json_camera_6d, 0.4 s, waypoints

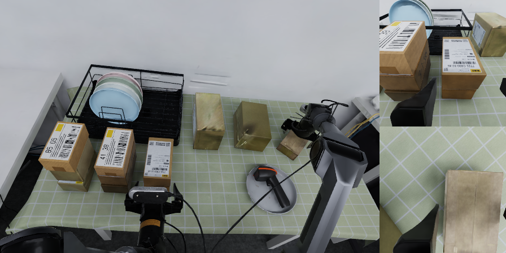R 441 48 927, 11 40 91, 76 56 -34, 99. L -98 176 658, -5 -47 88, 99 8 10, 99. Camera 765, 11 -61 -79
{"right": {"position": [0.441, 0.048, 0.927], "rotation": [0.645, -0.724, 0.245, 0.757, 0.560, -0.336], "gripper": 0.099}, "left": {"position": [-0.098, 0.176, 0.658], "rotation": [0.119, -0.878, -0.463, 0.992, 0.081, 0.102], "gripper": 0.099}}

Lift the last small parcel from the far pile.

{"right": {"position": [0.444, 0.059, 0.954], "rotation": [0.666, -0.714, 0.217, 0.738, 0.589, -0.330], "gripper": 0.099}, "left": {"position": [-0.098, 0.177, 0.658], "rotation": [0.119, -0.878, -0.463, 0.992, 0.080, 0.102], "gripper": 0.100}}
